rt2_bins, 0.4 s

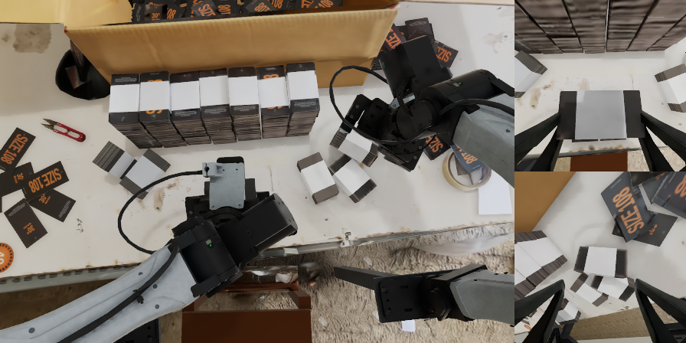R 293 -215 90, 13 15 -98, -58 -79 -20, 97. L 211 48 85, 54 -3 -84, -4 -100 1, 89. Camera 115 10 707, 22 -2 -97, -11 -99 0

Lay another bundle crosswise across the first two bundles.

0 128 127 128 128 128 128 0 128 128 128 128 128 128 59
